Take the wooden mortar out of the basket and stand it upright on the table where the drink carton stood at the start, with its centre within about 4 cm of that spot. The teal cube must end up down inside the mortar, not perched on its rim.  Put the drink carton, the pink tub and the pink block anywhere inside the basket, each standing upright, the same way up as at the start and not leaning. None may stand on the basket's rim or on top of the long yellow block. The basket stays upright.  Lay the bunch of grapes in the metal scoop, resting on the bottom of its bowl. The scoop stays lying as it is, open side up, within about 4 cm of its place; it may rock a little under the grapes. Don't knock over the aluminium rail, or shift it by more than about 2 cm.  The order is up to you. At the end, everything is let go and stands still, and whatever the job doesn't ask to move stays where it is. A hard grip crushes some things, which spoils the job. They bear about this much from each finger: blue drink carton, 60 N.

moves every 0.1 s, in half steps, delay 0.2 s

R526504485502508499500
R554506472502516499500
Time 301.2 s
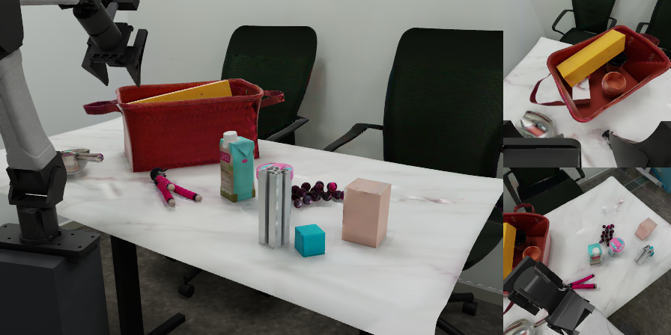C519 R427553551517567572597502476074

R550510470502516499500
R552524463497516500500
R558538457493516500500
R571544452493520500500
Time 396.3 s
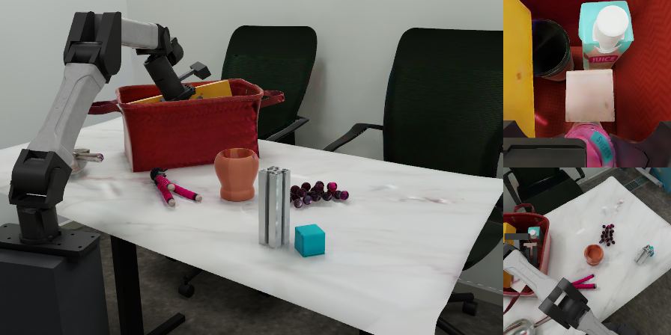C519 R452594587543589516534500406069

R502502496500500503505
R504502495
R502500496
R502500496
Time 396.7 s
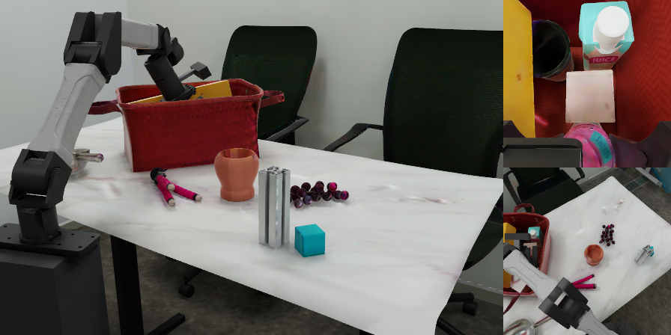C519 R452594587543589516534501406073

R502500496
R505478506507500500500
R508456517513500498500
R504422515515500494500
R500390513520502490500
R495356506522502486500
R496328498526504481500
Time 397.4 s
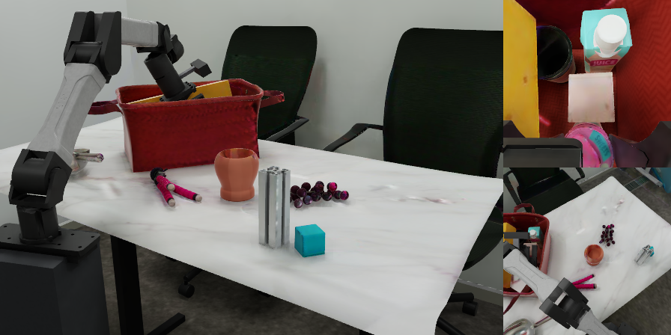C519 R453591588543588518534502406073

R497346502527504482486
R494334492530504480486
R492332476527506482495
R498330451524510482505
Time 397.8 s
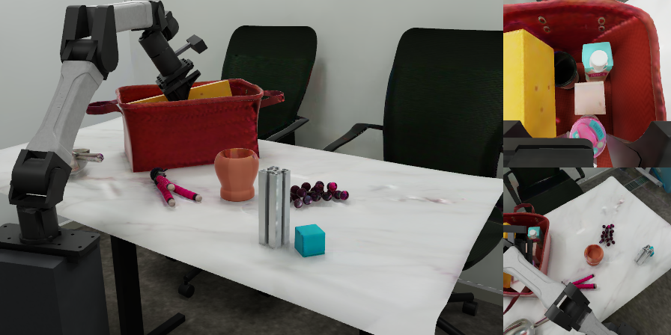C519 R453576588548585522532507406059

R501362464524508485500
R507362450524510485500
R514386435519514488500
R520400420514516492500
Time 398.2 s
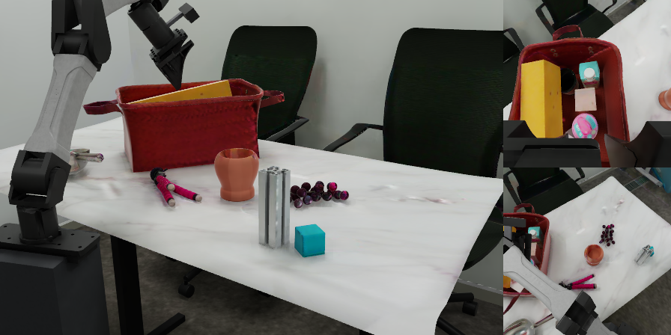C519 R453558582554580526529511405058

R524412412512516493500
R523438428506514495500
R526456425503514498500
R526468421502516499500
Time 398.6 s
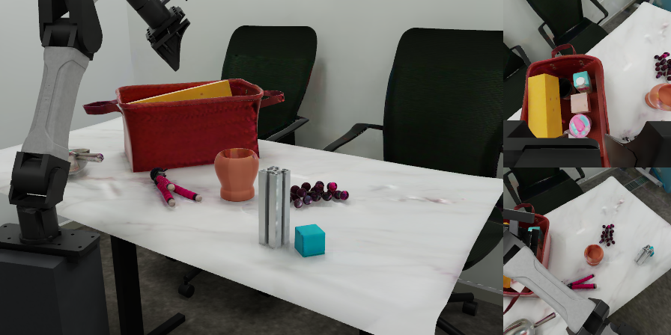C519 R456544572559576528523517404058

R529468406501518502500
R522462426504514499500
R521464424506512501500
R520474420504512502500
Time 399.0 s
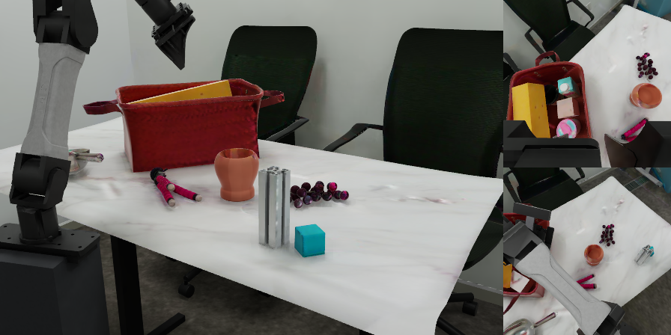C519 R460544563560577522516515402058

R524482409502514503500
R518478431504510502500
R518478434505510504500
R519484428504510505500
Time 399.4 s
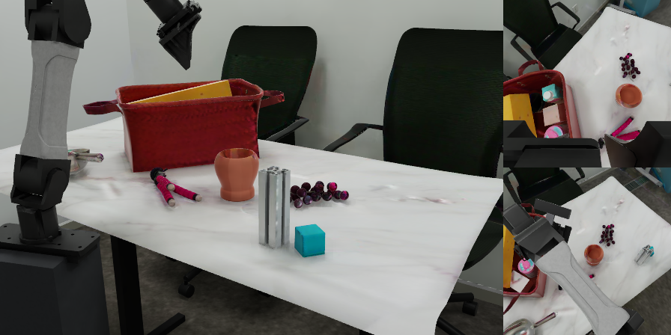C519 R465542551560578515506515401058

R522490416502512506500
R516488431502508503500
R515486434502506503500
R517488430502506503500
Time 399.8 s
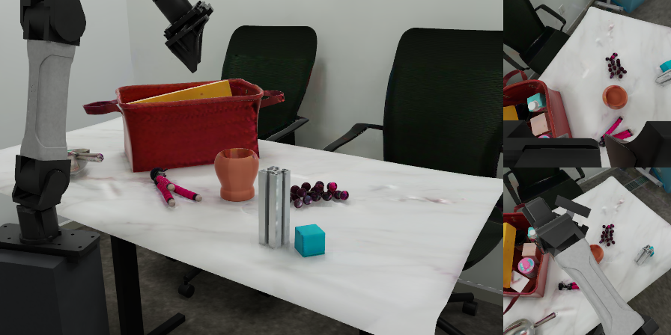C519 R472543538559580509495515401058

R524492419502508506500
R515490434
R515490436502504503500
R517494432502506503500
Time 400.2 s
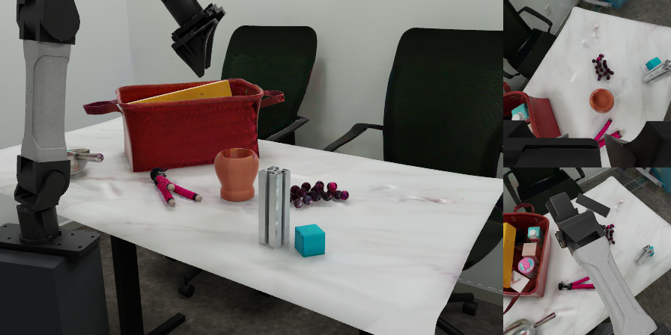C519 R476544529557582504487514402058

R522496423502508503500
R515492436
R514492439502504503500
R516492435502504503500
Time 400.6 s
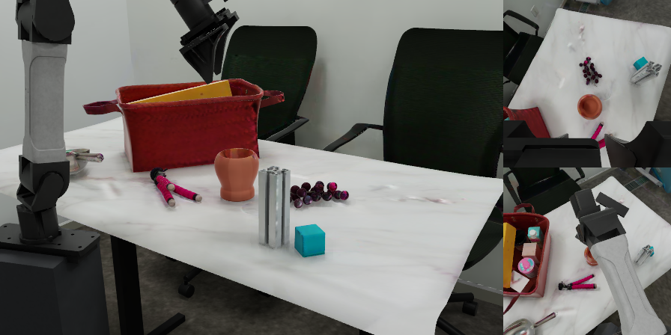C519 R482545518554584500479513403058

R522496423504506505500
R514494439502504503500
R514496442502504503500
R517498440502504503500
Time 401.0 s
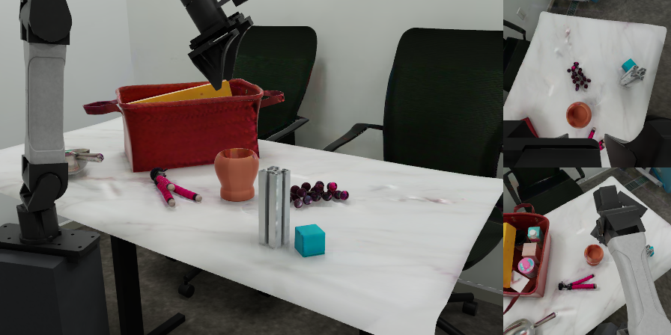C519 R487546507551586496470513405058

R524502429502506506500
R520502443
R522506449499504506500
R529510446500506507500
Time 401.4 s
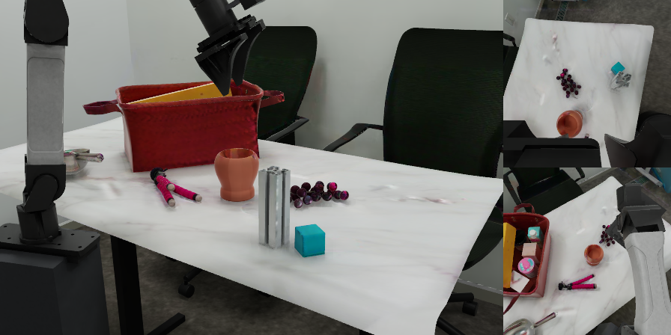C519 R491547496548587493463513408058

R538512437500508507500
R528504447501506504500
R526502448502504503500
R531502444504506505500
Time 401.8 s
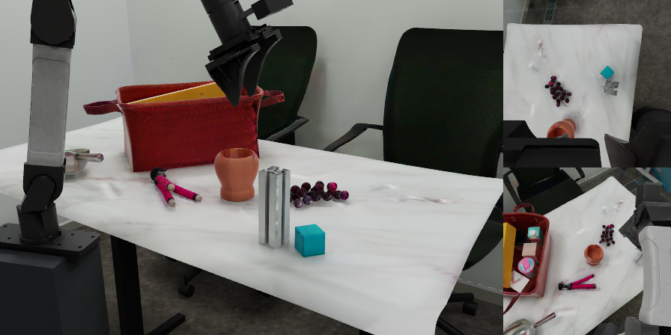C519 R497550486544589489455511411058

R538508437502508506500
R529508448502506506500
R527512452502506506500
R532512449504508505500
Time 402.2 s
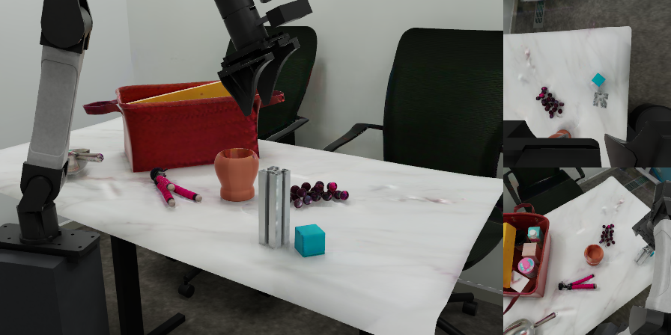C519 R503552476540591487448511415058

R540516440505510506500
R528514451502508506500
R529522456502508506500
R532528456503510508500
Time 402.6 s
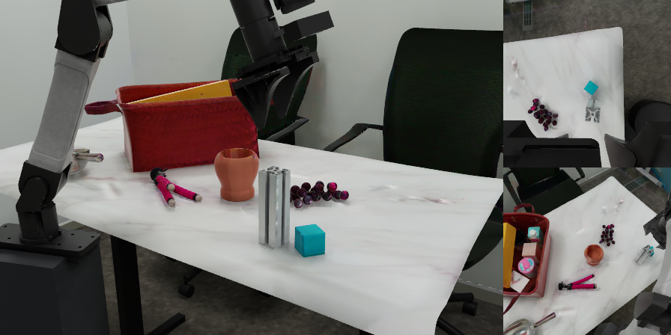C519 R509556467535593485440510420058

R538536451505512506500
R527530460505510506500
R526540468505512506500
R529546478505514506500
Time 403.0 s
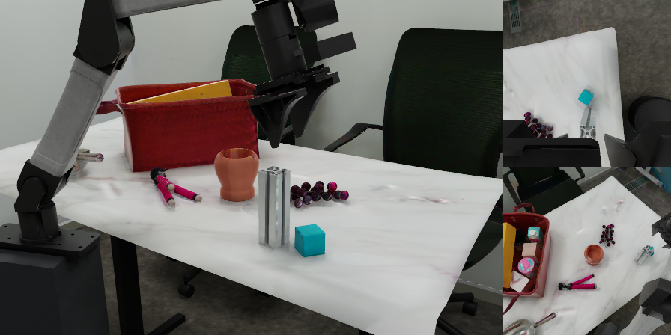C519 R514563459529594484434507425058

R533558478506518508500
R527548482505516506500
R523552488506518505500
R525550496505518504500
